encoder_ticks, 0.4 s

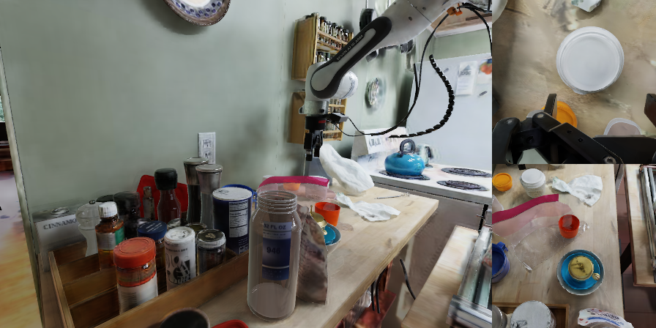R joints -11 10 8 -121 -2 131 -18, 565 -36 155, -1 -1 -100, -26 96 -1, 87. Camera 64 763 315, 73 -65 -20, -67 -75 2
1918,2158,2142,669,2021,3541,1848,87

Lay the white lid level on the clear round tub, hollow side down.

1914,2157,2145,671,2021,3539,1849,88
